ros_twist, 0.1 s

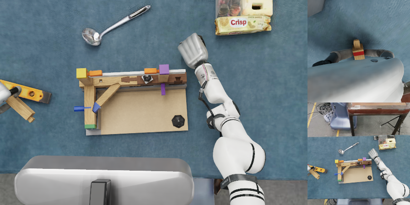R 576 -182 15, 19 -18 -97, 81 59 5, 22, tips 4 99 116, -9 120 146, -17 78 93, -35 75 87, -51 83 81. L 373 366 212, 0 -28 -96, 74 -65 19, 25, tips -2 90 119, 19 115 149, 18 81 75, 34 84 74, 51 87 68. Camera 226 -42 1136, 15 0 -99, 0 -100 0

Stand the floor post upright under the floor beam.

right_twist: {linear: {x: -0.005, y: -0.009, z: 0.051}, angular: {x: -0.02, y: 0.05, z: -0.02}}
right_gripper: {position: 0.000}
right_thumb: {thumb_x: 0.000, thumb_y: 0.000, thumb_z: 0.000}
right_index: {index_x: 0.000, index_y: 0.000, index_z: 0.000}
right_middle: {middle_x: 0.000, middle_y: 0.000, middle_z: 0.000}
right_ring: {ring_x: 0.000, ring_y: 0.000, ring_z: 0.000}
right_little: {little_x: 0.000, little_y: 0.000, little_z: 0.000}
left_twist: {linear: {x: 0.000, y: 0.000, z: 0.000}, angular: {x: 0.00, y: 0.00, z: 0.00}}
left_gripper: {position: 0.000}
left_thumb: {thumb_x: 0.000, thumb_y: 0.000, thumb_z: 0.000}
left_index: {index_x: 0.000, index_y: 0.000, index_z: 0.000}
left_middle: {middle_x: 0.000, middle_y: 0.000, middle_z: 0.000}
left_ring: {ring_x: 0.000, ring_y: 0.000, ring_z: 0.000}
left_little: {little_x: 0.000, little_y: 0.000, little_z: 0.000}
